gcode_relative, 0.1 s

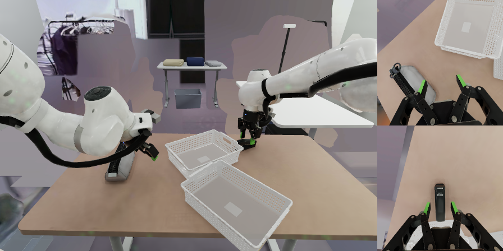R 674 -250 50, -1 0 -100, -89 -45 1, 62. L 477 215 103, 45 -20 -87, -55 -83 -9, 88. Camera -155 61 545, 89 -2 -45, -2 -100 1

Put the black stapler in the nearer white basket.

T1 G91 G1 X-0.4 Y-0.2 Z-6.3 A0.0 B0.0 C0.0 S62.8
